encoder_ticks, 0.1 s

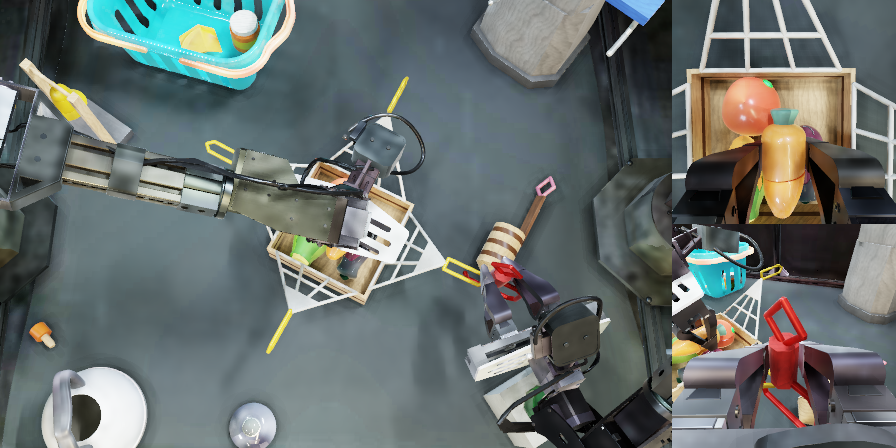R joints 55 16 31 -54 101 147, -88 -202 138, 92 32 -23, 33 -95 -1, 18. L joints -6 31 -9 18 63 -77, 2 -36 51, 27 -14 -95, -47 -88 0, 25. Camera -242 -14 848, 29 0 -96, 0 -100 0
2674,2236,2403,1432,3202,3722,18,1985,2404,1947,2258,2762,1177,25

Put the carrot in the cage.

2674,2236,2403,1432,3202,3722,0,1985,2405,1947,2258,2762,1177,39
